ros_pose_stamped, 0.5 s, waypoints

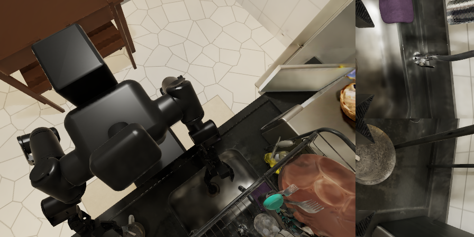R 277 -336 171, 78 10 -62, 19 -98 7, 103. L 361 235 128, 78 -10 -62, -15 -99 -2, 103. Camera 198 63 1181, -25 17 -95, 57 82 0
right_pose: {position: {x: 0.2769, y: -0.3365, z: 0.1711}, orientation: {x: -0.894, y: -0.100, z: -0.436, w: 0.008}}
right_gripper: {position: 0.1030}
left_pose: {position: {x: 0.3611, y: 0.2355, z: 0.1279}, orientation: {x: 0.898, y: -0.069, z: 0.433, w: 0.024}}
left_gripper: {position: 0.1030}

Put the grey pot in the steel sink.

right_pose: {position: {x: 0.1645, y: -0.2445, z: 0.1238}, orientation: {x: -0.931, y: 0.067, z: -0.359, w: -0.027}}
